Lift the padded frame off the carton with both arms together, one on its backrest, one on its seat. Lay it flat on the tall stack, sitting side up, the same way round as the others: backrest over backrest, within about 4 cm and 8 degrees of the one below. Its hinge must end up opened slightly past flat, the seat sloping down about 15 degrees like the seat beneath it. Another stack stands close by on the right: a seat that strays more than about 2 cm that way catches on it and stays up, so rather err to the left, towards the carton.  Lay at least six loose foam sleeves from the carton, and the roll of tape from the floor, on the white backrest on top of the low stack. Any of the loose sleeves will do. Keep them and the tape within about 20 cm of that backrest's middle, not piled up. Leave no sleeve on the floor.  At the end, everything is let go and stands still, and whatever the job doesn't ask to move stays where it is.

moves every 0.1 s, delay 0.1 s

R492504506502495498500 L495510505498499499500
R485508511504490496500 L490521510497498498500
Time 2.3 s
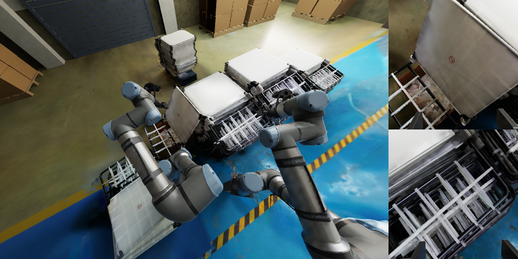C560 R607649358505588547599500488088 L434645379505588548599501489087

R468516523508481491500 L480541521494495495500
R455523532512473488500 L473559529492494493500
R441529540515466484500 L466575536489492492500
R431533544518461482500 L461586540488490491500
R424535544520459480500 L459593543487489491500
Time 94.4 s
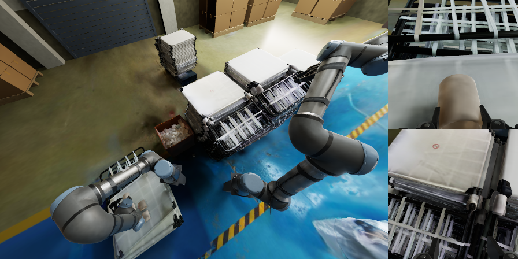C560 R658624410453580538563501577060 L323797236463580548579500562048

L500500499500500500518
L500499499500500500518
L503491494500500500513
L507483489
L510476485
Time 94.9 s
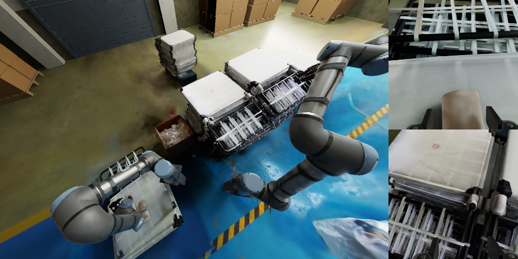C560 R658624410453580538563501577060 L323796236463580548579500562066

L513471483
L513474500499504499500
L512479517498507498500
L513488548497514497500
L513496574496520497500
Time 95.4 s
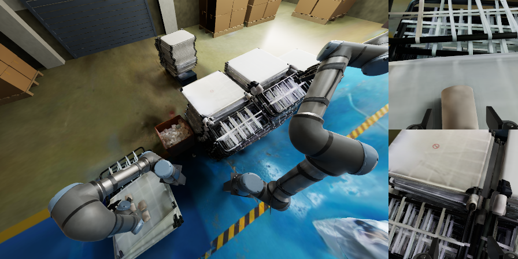C560 R658624410453580538563501577060 L327789234465580548580500560066

L518502594495525496500
L522506606494529496500
L530508612493531496500
L536510614493532496500
L541510614493533497500
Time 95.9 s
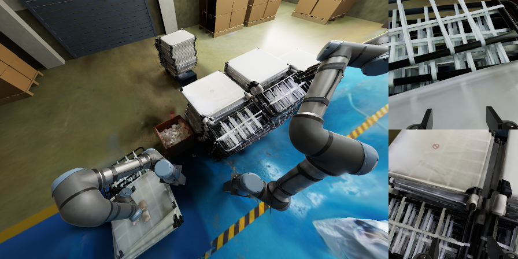C560 R658624410453580538563501577060 L332790262481584551593499537066

L545509613493533497500
L548508612493533498500
L550507612494533499500
L551507611494533500500
L553507611495533500500
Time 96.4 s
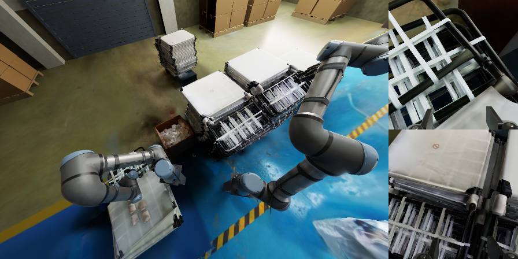C560 R658624410453580538563501577060 L344793296500588548600498504066

L554507610496532500500
L555507610497531501500
L557507609498530501500
L559508609499529501500
L562509607500528502505
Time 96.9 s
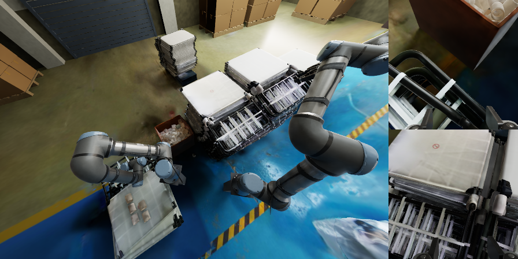C560 R658624410453580538563501577060 L359795330515590542596498471066

L565510606501528502505
L567511603501528503506
L570513601501529503506
L572515599501529505500
L574518597501530506500
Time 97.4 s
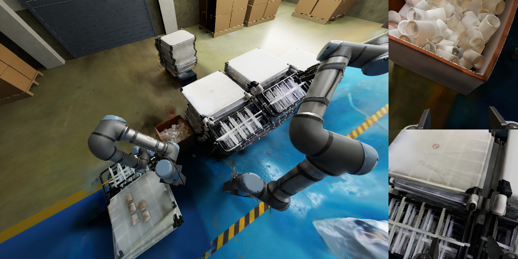C560 R658624410453580538563501577060 L377798362524590536583500445072

L575520596501531508500
L576521595502532509500
L577522595502532511500
L577523595503532512500
L579522593504531513500
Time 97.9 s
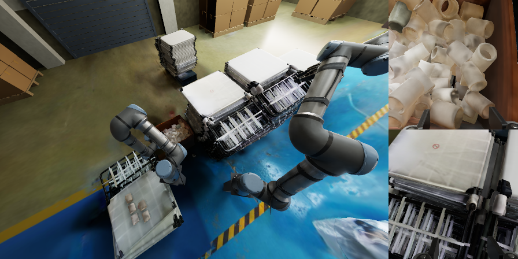C560 R658624410453580538563501577060 L398804391527592529561507421072

L581522592505530514500
L585521588506529513500
L589520584507528513500
L588520575507525511500
L586521566507522510500
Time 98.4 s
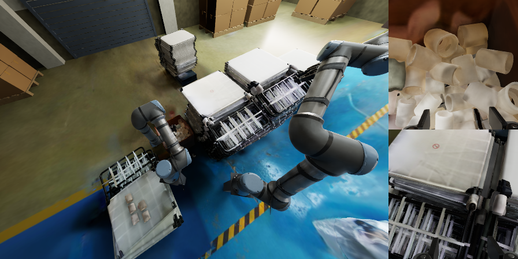C560 R658624410453580538563501577060 L422810418523594526532518407072

L573524552506517508500
L561527541505513506500
L543536528503509504500
L529545520502506502500
L518544513501503501500
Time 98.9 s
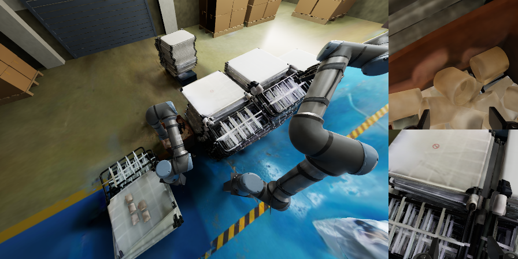C560 R658624410453580538563501577060 L442818434520594527514525404072

L511541509
L507529505
L504518503
L502510502
L501505501
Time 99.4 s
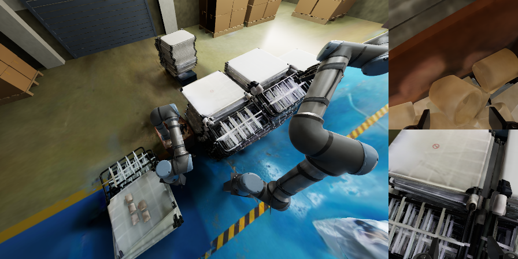C560 R658624410453580538563501577060 L445829436520594527512525404072

L501502501
hold
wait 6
L495488501497494499500
L489477502494488498500
L475467513489478496500
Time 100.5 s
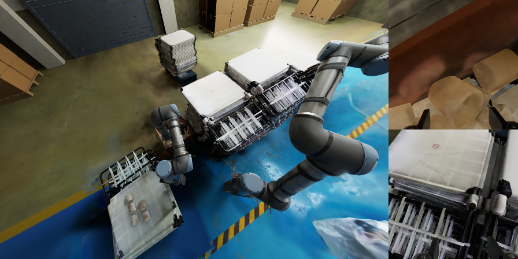C560 R658624410453580538563501577060 L445829437520594527513525404072

L462460523485470495500
L449468537483465495500
L440476548482462495500
L440490552482462495500
L442501553482463495500
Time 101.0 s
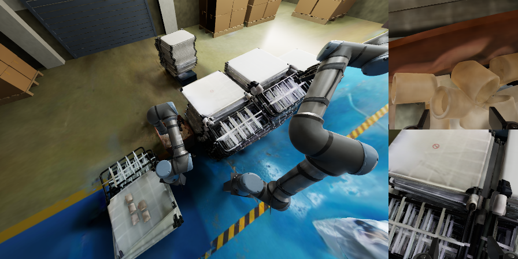C560 R658624410453580538563501577060 L434821444518597518542509410072

L453514547487473496500
L463525540491482497500
L475527530495490498500
L484526521497495499500
L490519513
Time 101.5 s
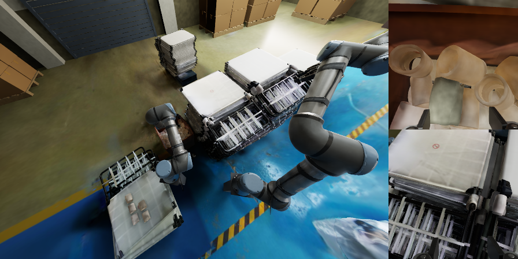C560 R658624410453580538563501577060 L421824458518598511564497423072

L494512507
L497507503
L498503501
L499502500
hold
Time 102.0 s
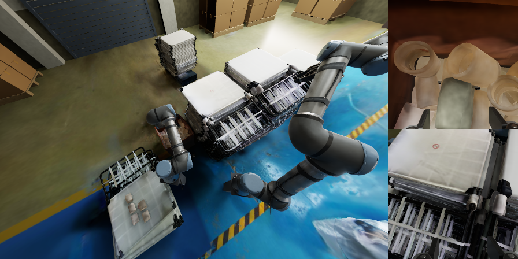C560 R658624410453580538563501577060 L419828460518598510565496424072

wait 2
L500502501499499502500
L501505502498498505500
L502507502497498506500
L504508502497498506500
L503509502498499504500
L503510502498499503500
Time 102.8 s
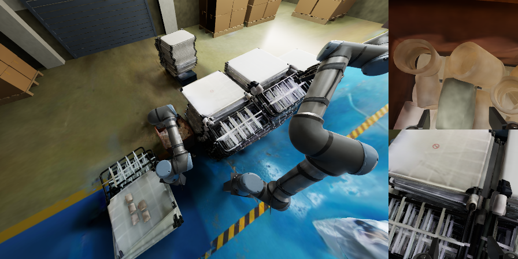C560 R658624410453580538563501577060 L419830461514599508567497425072

L502510501
L502510501
L502510501
L502510501
L502510501
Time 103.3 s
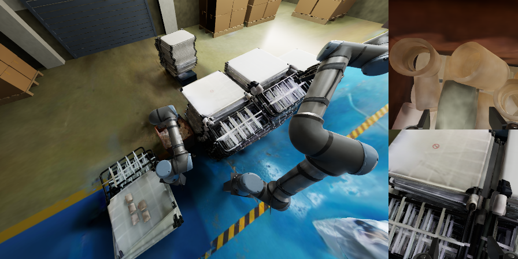C560 R658624410453580538563501577060 L420833461512599507567497426072

L502509501
L502508501
L501507501
L501506501
L501506500
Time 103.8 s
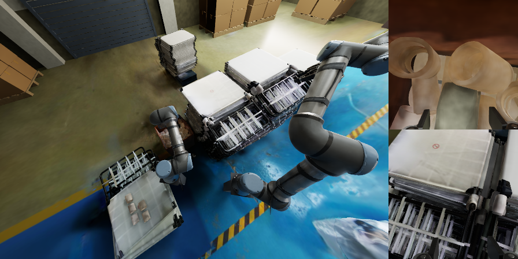C560 R658624410453580538563501577060 L420835461512599507567497426072

L501505501
L501505501
L501505501
L501505501
L501505501
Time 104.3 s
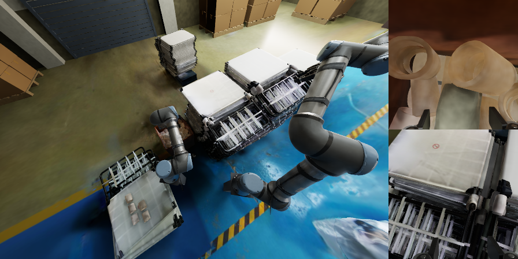C560 R658624410453580538563501577060 L420837462512599507567497426072

L501504501
L501503500
L501502500
L501500500501500500482
L500498500501500500482
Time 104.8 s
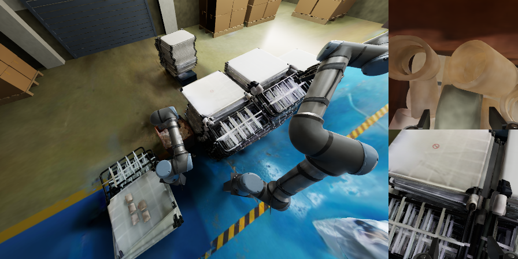C560 R658624410453580538563501577060 L421838462512599507567497426072

L500496500500500500477
L500496499500500500477
L500494500500500500468
L500494500500500500474
L500495500500500500477
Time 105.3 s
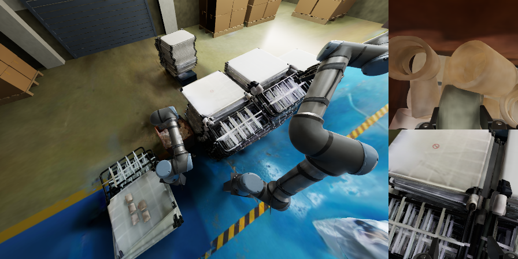C560 R658624410453580538563501577060 L421838462512599507567497426050

L500496500500500500478
L501498499500500499484
L501498499500500499484
L501499499500500499484
hold
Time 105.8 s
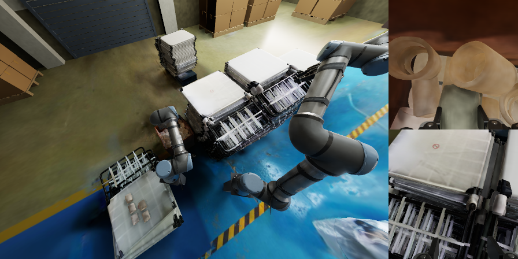C560 R658624410453580538563501577060 L420837462512599507567498426043

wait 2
L500490499
L500481499
L499465498
L497451498500500500486
L488444490500498500486
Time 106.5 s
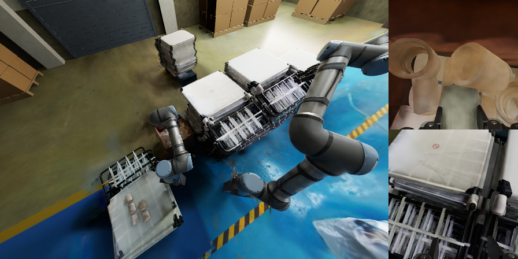C560 R658624410453580538563501577060 L420833461512599507567497426042

L480442480499496499486
L466444460498493497490
L455446442498489496490
L450450425498486494490
L448453413498484493490
